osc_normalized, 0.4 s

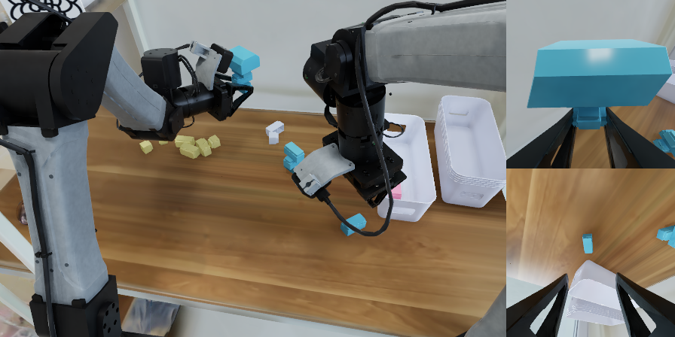R 272 -112 105, 9 -16 -98, 84 54 -1, 67. L 510 118 124, 73 -65 -21, -67 -74 0, 39. Camera -109 -23 539, 68 15 -72, 14 -99 -7

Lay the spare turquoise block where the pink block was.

[-0.003, 0.003, -0.132, -0.003, 0.001, 0.000, -0.38, 0.000, 0.000, 0.000, 0.000, 0.000, 0.000, 0.31]
